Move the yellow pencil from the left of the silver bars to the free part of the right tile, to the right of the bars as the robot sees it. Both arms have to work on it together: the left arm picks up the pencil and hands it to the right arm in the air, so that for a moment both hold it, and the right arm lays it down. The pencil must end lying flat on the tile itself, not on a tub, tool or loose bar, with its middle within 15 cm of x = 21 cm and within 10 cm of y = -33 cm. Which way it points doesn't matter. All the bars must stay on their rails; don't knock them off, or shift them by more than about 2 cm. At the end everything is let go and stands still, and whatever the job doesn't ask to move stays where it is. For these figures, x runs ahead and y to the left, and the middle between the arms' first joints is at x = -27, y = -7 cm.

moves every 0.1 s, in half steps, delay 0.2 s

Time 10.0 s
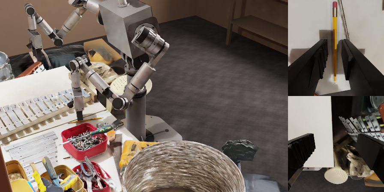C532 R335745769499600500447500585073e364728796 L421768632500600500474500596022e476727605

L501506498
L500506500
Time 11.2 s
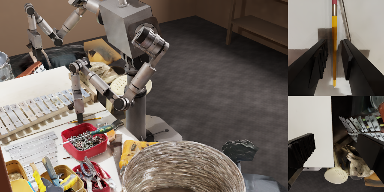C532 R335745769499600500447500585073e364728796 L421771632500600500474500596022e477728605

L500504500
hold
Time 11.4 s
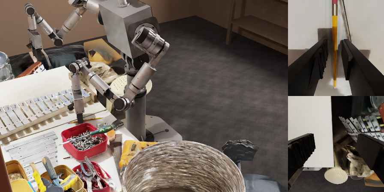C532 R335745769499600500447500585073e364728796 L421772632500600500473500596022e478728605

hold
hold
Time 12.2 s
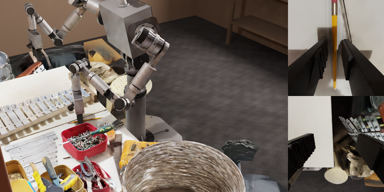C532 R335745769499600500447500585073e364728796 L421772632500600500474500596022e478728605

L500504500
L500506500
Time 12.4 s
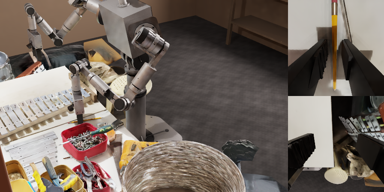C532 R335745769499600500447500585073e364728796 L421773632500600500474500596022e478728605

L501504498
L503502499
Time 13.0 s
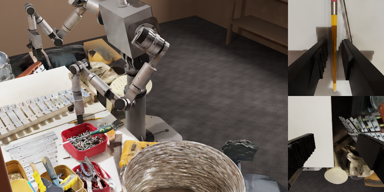C532 R335745769499600500447500585073e364728796 L421773632499600500474499596022e478728605

L500500500500502500484
L504504498
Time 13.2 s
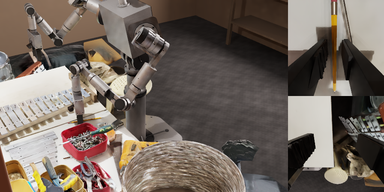C532 R335745769499600500447500585073e364728796 L421773631499600500474500596010e478728605

hold
hold
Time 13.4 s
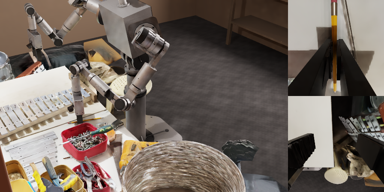C532 R335745769499600500447500585073e364728796 L420773632499600500474500597006e479728604

hold
L500500500500500500507
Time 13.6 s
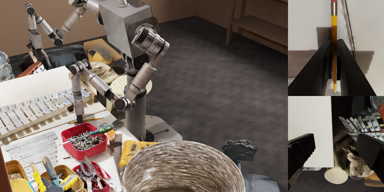C532 R335745769499600500447500585073e364728796 L420773632499600500474500597006e479728604

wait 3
L502492501
L502482501
L498476499
L498476499
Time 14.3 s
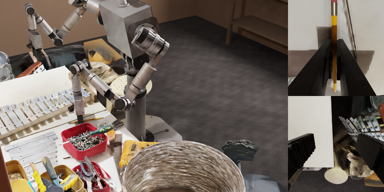C532 R335745769499600500447500585073e364728796 L422772632500600499475501597006e478728604

L499476502
L499476502
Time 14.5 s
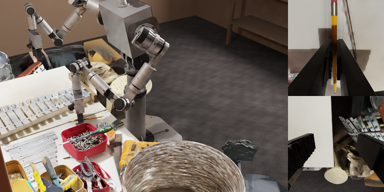C532 R335745769499600500447500585073e364728796 L422770631500600499475501597006e477728604

L497476501
L497478501
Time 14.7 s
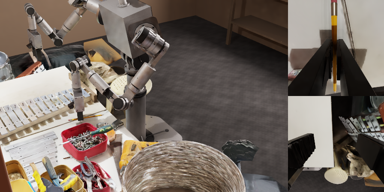C532 R335745769499600500447500585073e364728796 L422767631500600499475501597006e476727605

L497476501
L500476500
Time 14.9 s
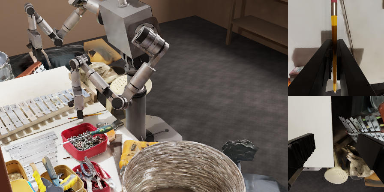C532 R335745769499600500447500585073e364728796 L422765631500600499475501597006e475726605

L499476502
L497476501
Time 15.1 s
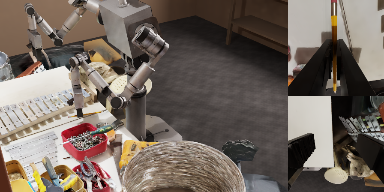C532 R335745769499600500447500585073e364728796 L422763631500600499475501597006e474726605

L498476499
L500476500
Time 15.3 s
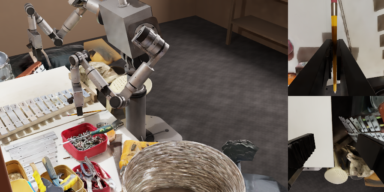C532 R335745769499600500447500585073e364728796 L422760631500600499475501597006e473725605

L499486502
L499496502
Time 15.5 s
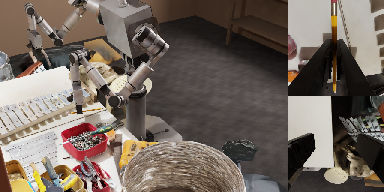C532 R335745769499600500447500585073e364728796 L422758631500600499475501597006e471724605

hold
hold
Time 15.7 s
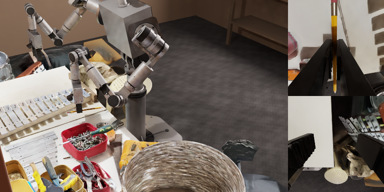C532 R335745769499600500447500585073e364728796 L421757631500600499475501597006e471724606

L488498509502498501500e491494499
L457492532507498504500e471478498
L422482557513496506500e448456496
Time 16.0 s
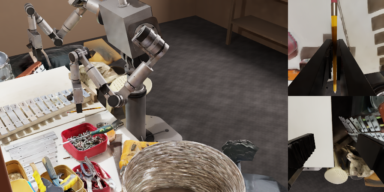C532 R335745769499600500447500585073e364728796 L421756632500600500475500597006e470723606

L397470575518490509500e431436497
L384458584520484510500e426422498
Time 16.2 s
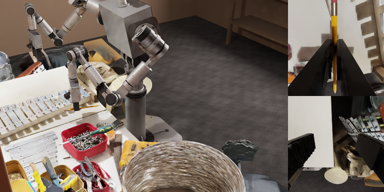C532 R335745769499600500447500585073e364728796 L415755637498600504474495596006e466720606

L380444583522478509500e425410503
L381434574524474510500e434408504
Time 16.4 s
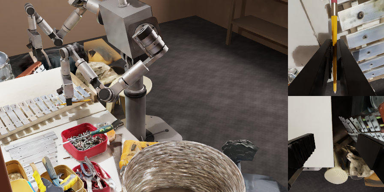C532 R335745769499600500447500585073e364728796 L403752647494599512469487594006e459713605

L392432560522474509500e446412504
L415440542517478506500e461430506
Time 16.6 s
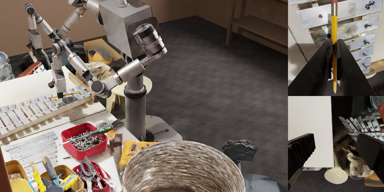C532 R335745769499600500447500585073e364728796 L390746656490597521461477589006e451704606

L449460522510486504500e478454505
L480484506503494502500e493484500
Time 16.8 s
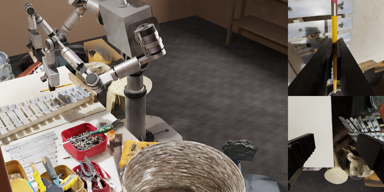C532 R335745769499600500447500585073e364728796 L378738663484594529452467582006e445694606

L496496502
hold
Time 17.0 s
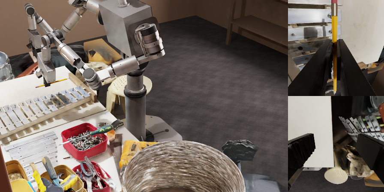C532 R335745769499600500447500585073e364728796 L375735664482594530451465580006e444691607

hold
hold
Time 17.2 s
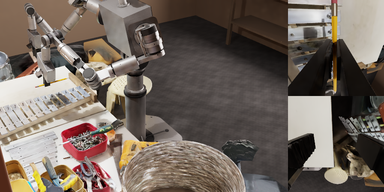C532 R335745769499600500447500585073e364727796 L375735664482594530451465580006e444691607

R501502491e502500497
R501504468494500501500e506504487
R504506437488498504500e510506476
R513508407483498504500e516508467
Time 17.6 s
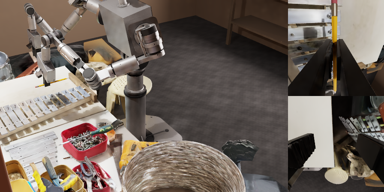C532 R334745767498600498447501585073e365728795 L375735664482594530451465580006e444691607

R523508380480498502500e519508458
R538502356474498500500e522506450
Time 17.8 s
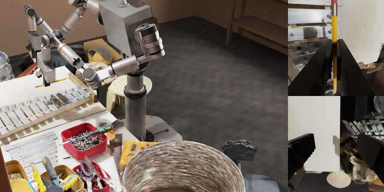C532 R335746757496600492447505585073e366728791 L375735664482594530451465580006e444691607

R555494339469498497500e527506446
R573484333466498493500e528504444
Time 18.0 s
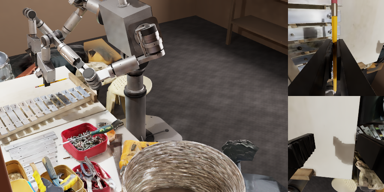C532 R338747745496599485447511584073e368729788 L375735664482594530451465580006e444691607

R593474332465498488500e530502444
R608466341467498482500e529500445
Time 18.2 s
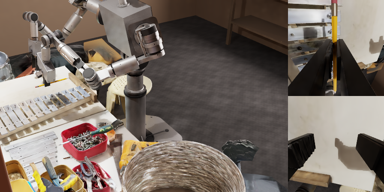C532 R344746728497596472447522582073e371730782 L375735664482594530451465580006e444691607

R621458354469496478500e530496448
R620454375472498478500e529496454
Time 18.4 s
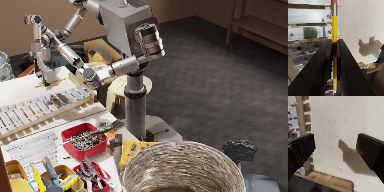C532 R355743709503592460449536578073e374730776 L375735664482594530451465580006e444691607

R617454396477496476500e526494458
R601460424485496479500e522494464
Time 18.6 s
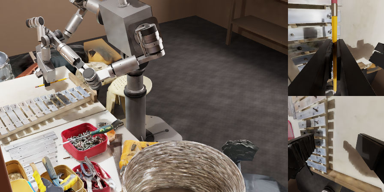C532 R368738694511586450452549573073e377729771 L375735664482594530451465580006e444691607

R577468449489498484500e516496475
R546480472494498491500e510498487
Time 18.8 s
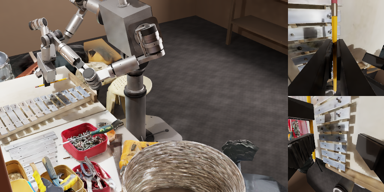C532 R380733684519580443456558568073e380729767 L375735664482594530451465580006e444691607

R518494490e503498495
hold
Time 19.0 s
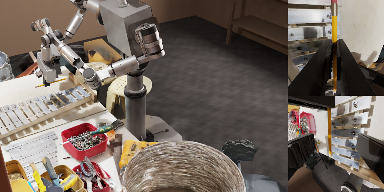C532 R388730679524577440459563565073e381728764 L375735664482594530451465580006e444691607

hold
hold
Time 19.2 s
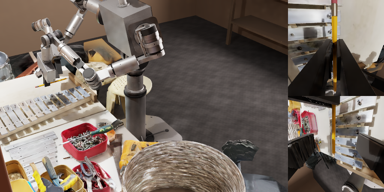C532 R388730678524577440459564565073e381728764 L375735664482594530451465580006e444691607

hold
R503504495502498497486
R508508491503496495486
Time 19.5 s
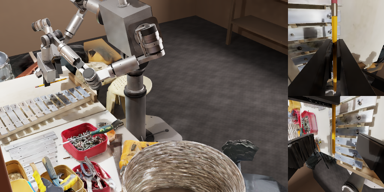C532 R388730678524577440459564565073e381728764 L375735664482594530451465580006e444691607

R509508494503496495495
R507508493503496495484
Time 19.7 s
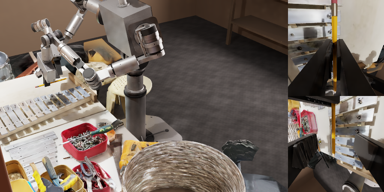C532 R389731677526577442460564566061e381728763 L375735664482594530451465580006e444691607

R507508493502496497485
R506508494502496497495
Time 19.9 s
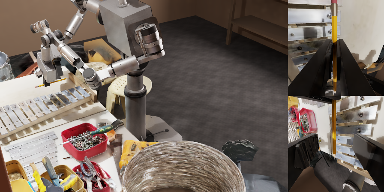C532 R390732677529577443460564566050e382728762 L375735664482594530451465580006e444691607

R506506494
R506506494502498497484
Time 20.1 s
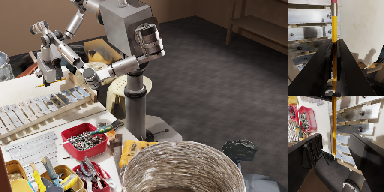C532 R391733676530577444460564566046e382728762 L375735664482594530451465580006e444691607

R505506496502498497485
R503506495501498498495
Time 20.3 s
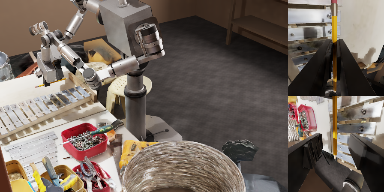C532 R391733676531577445460564566041e382727762 L375735664482594530451465580006e444691607

R503504495501498498500
R502504497
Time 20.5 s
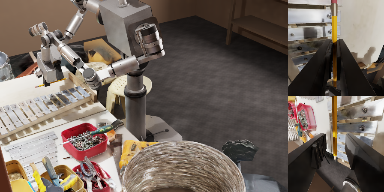C532 R392734675533577445460564566032e382727761 L375735664482594530451465580006e444691607

R502504497499498497500
R504504498
